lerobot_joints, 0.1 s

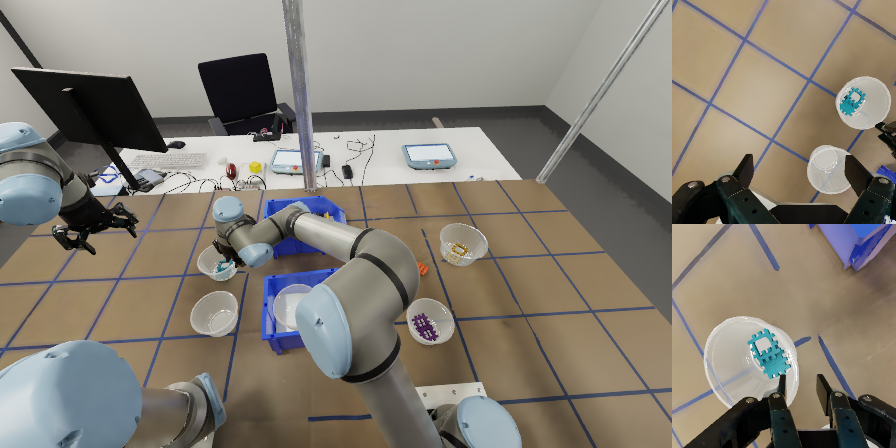R joints 129 -50 74 -131 -84 70, 520 257 112, 14 25 -96, -49 -82 -29, 34. L joints -60 -78 -100 -89 90 -1, 425 472 348, 4 2 -100, 52 -85 0, 90. Camera -48 -67 901, 67 -4 -74, -6 -100 0
{"right_j1.pos": 129.2, "right_j2.pos": -49.8, "right_j3.pos": 74.3, "right_j4.pos": -130.8, "right_j5.pos": -84.5, "right_j6.pos": 70.4, "right_grip.pos": 38, "left_j1.pos": -59.6, "left_j2.pos": -77.9, "left_j3.pos": -99.9, "left_j4.pos": -89.1, "left_j5.pos": 90.1, "left_j6.pos": -0.7, "left_grip.pos": 100}

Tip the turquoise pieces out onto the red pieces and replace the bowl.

{"right_j1.pos": 129.4, "right_j2.pos": -48.0, "right_j3.pos": 74.0, "right_j4.pos": -132.4, "right_j5.pos": -84.5, "right_j6.pos": 70.6, "right_grip.pos": 38, "left_j1.pos": -59.6, "left_j2.pos": -77.9, "left_j3.pos": -99.9, "left_j4.pos": -89.1, "left_j5.pos": 90.1, "left_j6.pos": -0.7, "left_grip.pos": 100}
